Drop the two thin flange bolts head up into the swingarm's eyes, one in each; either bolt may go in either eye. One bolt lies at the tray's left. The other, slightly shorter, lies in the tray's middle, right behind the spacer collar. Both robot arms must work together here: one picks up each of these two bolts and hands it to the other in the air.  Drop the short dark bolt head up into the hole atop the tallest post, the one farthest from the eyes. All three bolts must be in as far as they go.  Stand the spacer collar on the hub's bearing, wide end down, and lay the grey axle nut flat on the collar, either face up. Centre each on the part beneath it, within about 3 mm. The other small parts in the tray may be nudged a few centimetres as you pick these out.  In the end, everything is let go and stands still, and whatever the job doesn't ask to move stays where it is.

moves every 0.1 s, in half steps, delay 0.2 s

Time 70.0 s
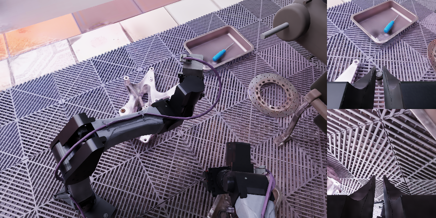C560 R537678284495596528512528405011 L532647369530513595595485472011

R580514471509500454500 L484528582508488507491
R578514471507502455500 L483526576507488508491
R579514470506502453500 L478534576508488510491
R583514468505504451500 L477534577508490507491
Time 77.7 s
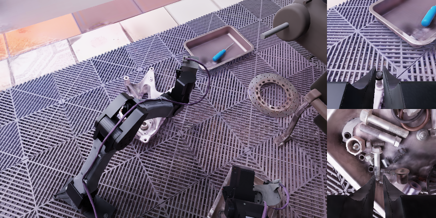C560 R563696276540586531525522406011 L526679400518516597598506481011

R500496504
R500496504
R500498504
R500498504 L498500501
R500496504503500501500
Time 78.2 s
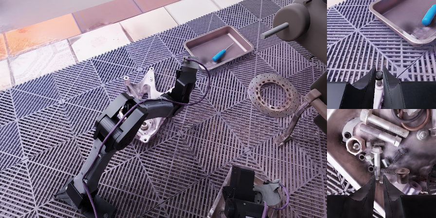C560 R562696276540586531525522406011 L526680400518516597598507481011

R499496507
R501496506
R501496506 L500502500
R501496506 L500506500499500503491
R501496506 L498508501
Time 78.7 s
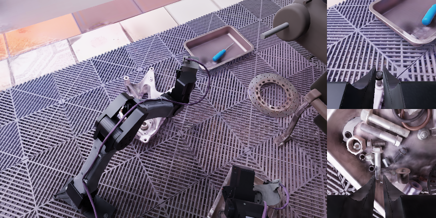C560 R562696276539586531525522406011 L526680400518516597598507481011

R500496504 L497514499
R501496506 L499518498497500504491
R500496504 L499520498
R500496504 L497514499
R500496504 L499510498
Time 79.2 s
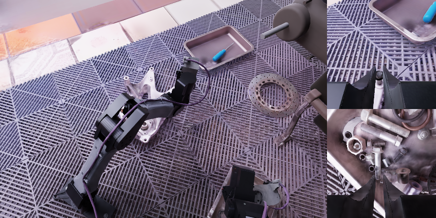C560 R562696276539586531525523406011 L526681399518517597598508481011

R500496504 L499506498
R500496504 L497506499
R500496504 L499504498
R500496504 L499504498
R502496503 L499504498
L499506498
L499506498
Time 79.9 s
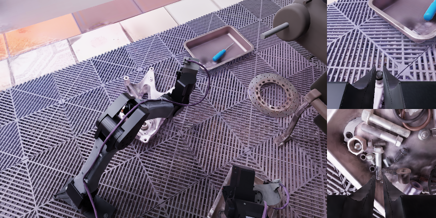C560 R562696277539586532525523406011 L526682399518518597598509481011

L499506498
L499504498
L499504498
L497504499
R498506501 L499506498500500500514
R497512502498500501500 L499506498500500500514
R497516499 L499504498500500500511
R495520496493500504500 L499504498
R494518497496500505500 L499504498
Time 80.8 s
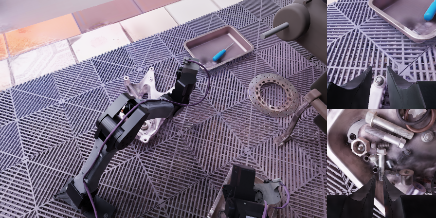C560 R563696278539586533525524406011 L526682399518518597598509481023

R494516497496500505500 L499504498
R493516495496500505500 L499506498
R492516493495500503500 L499506498
R492516493496500505500 L499508498
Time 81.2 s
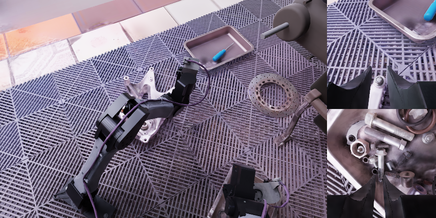C560 R563697278540586532525524406011 L526682400518517597598509481023

R492516493496500505500 L499508498
R492516493496500505500 L499508498
R492516493496500505500 L499506498
R492516493496500505500 L499506498
R490516494496498505500 L499504498
R491514491495498503500 L497506499
R491514491495500503500 L499506498
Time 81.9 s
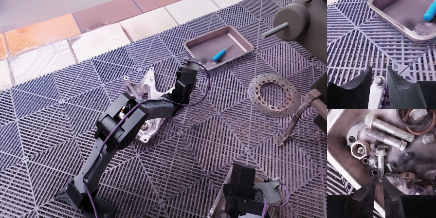C560 R563697278540586532524523406011 L526682400518517597598509481023

R492514490 L499506498
R493514492 L499506498
R492514490495498503500 L499504498
R492514490495498503500 L499504498
R492514490495498503500 L499504498
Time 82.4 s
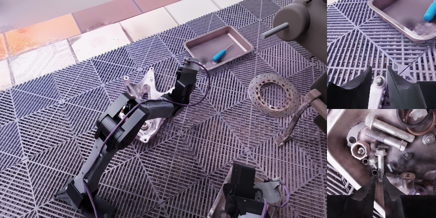C560 R563697278540586532524523406011 L526682400518517597598509481023

R492514490495498503500 L499504498
R493512492495498503500 L499504498
R494512494495500503500 L499504498
R492516493494498506500 L499504498
R490520490492498507500 L499504498
R487520489492498507500 L499504498
R486520487492498507500 L499504498
R486520487492498507500 L499504498
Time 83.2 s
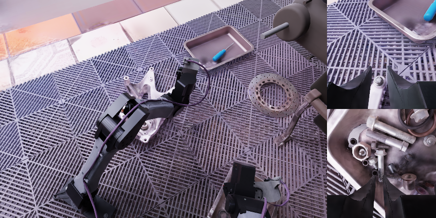C560 R564697279540586531524523406011 L526682400518517597598509481023

R488520486492498507500 L499504498
R488520486492498507500 L499504498
R485520485492498507500 L499504498
R485520485492498507500 L499504498
R487520484492498507500
R487520484492498507500
R485520485492498507500
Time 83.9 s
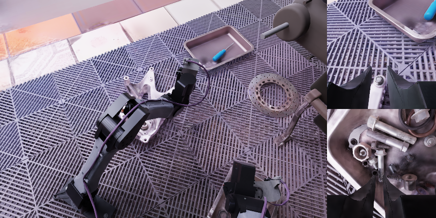C560 R564697279540586531524523406011 L526683399518518597598509481023

R485520485492498507500
R487520484492498507500
R487520484492498507500
R489504483496498505500
R492490482498498501500
R491484484500498500500
R493480488504496500500
R499478494505498497500
R501484493
